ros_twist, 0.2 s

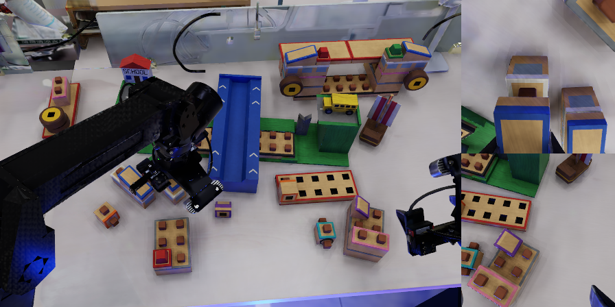R 258 -313 177, 68 17 -71, 25 -97 0, 85. L 386 104 68, 19 19 -96, -69 72 0, 31. Camera -2 0 710, 56 -2 -83, -2 -100 1

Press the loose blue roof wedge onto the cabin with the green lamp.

right_twist: {linear: {x: 0.000, y: 0.000, z: 0.000}, angular: {x: 0.00, y: 0.00, z: 0.00}}
right_gripper: {position: 0.087}
left_twist: {linear: {x: 0.000, y: 0.003, z: -0.010}, angular: {x: 0.00, y: 0.00, z: 0.00}}
left_gripper: {position: 0.000}
